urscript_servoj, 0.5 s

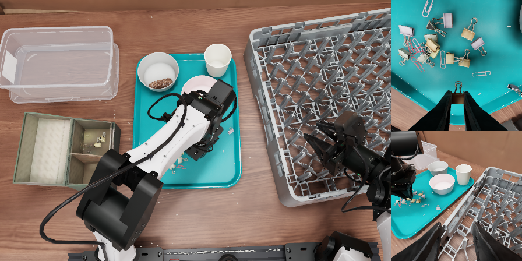R joints -21 53 30 -22 -55 -37, 272 -206 204, 69 60 -40, 65 -76 -1, 39. L joints -36 110 77 -57 0 -83, 283 49 71, -1 0 -100, 74 -67 -1, 16. Camera 61 61 906, 30 0 -95, -3 -100 -1
servoj([-0.3696, 0.9297, 0.5251, -0.3755, -0.9569, -0.6423]) # right
rq_move(149) # right
servoj([-0.6310, 1.9247, 1.3374, -0.9903, -0.0069, -1.4573]) # left
rq_move(211) # left

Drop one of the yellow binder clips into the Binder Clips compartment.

rq_move(146) # right
servoj([-0.5574, 1.8647, 1.2910, -1.0031, -0.0095, -1.3071]) # left
rq_move(222) # left
